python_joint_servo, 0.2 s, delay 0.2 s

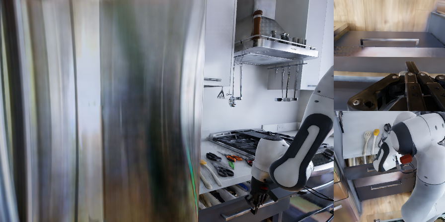R joints 21 10 -4 -150 -4 170 15, 448 135 -73, 14 2 -99, -8 100 1, 0. Camera -43 724 427, 94 -33 -10, -33 -94 2
arm.servo_j([0.365, 0.174, -0.076, -2.624, -0.071, 2.968, 0.268])
arm.gripper.move(0.000)

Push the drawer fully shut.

arm.servo_j([0.273, 0.321, -0.013, -2.451, -0.013, 3.053, 0.175])
